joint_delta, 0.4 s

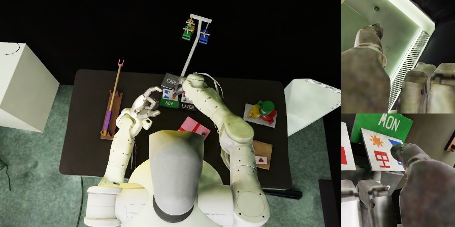R joints 74 -5 7 38 -71 24 -29, 574 13 70, -24 46 -85, -87 29 40, 27, tips -32 -79 199, -28 -111 199, -16 -76 100, 4 -80 92, 22 -87 79. L joints 12 -14 80 97 -78 27 33, 396 71 362, -23 -84 49, 96 -10 27, 74, tips -45 64 199, -44 151 197, -12 79 98, 5 80 91, 25 86 80. Camera 5 4 1310, 34 2 -94, 4 -100 -1

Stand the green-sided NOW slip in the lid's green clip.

R499502500499500499500495t501499499i501501499m500500500 L500500500500500500500502t500500500i500500500
